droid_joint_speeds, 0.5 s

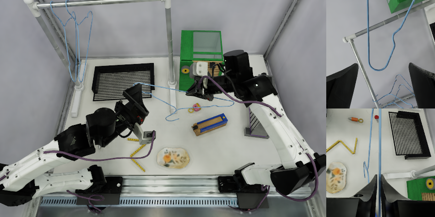R joints 24 73 86 -49 -49 -44, 253 -75 352, 17 91 -38, 97 -8 23, 4. L joints -65 49 62 -30 -27 97, 215 100 392, 76 -60 -25, -4 35 -94, 86. Camera -174 -13 980, 50 4 -87, 0 -100 -4

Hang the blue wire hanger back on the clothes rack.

[0.00, 0.00, 0.00, 0.00, 0.00, 0.00, 1.00, 0.12, 0.09, -0.01, 0.12, 0.11, 0.04, 0.00]
